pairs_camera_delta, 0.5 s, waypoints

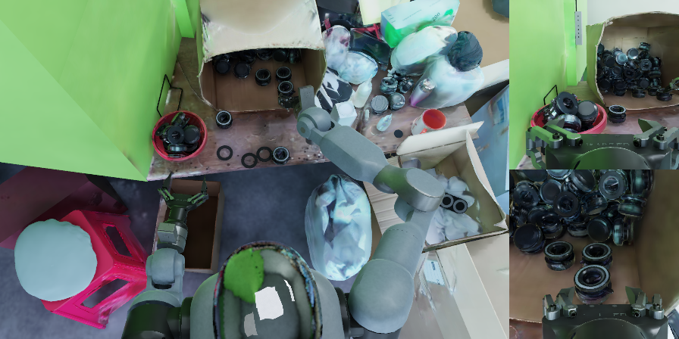R 131 -279 1362, -15 -49 86, 98 -20 6, 73. L -205 13 1165, 11 -83 55, 99 10 -4, 103. Camera 1257, -1 -33 -94

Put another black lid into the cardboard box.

R: position x=-7 y=+8 z=-15 rotation rx=+0.4 ry=-0.8 rz=-0.6 grip=+1
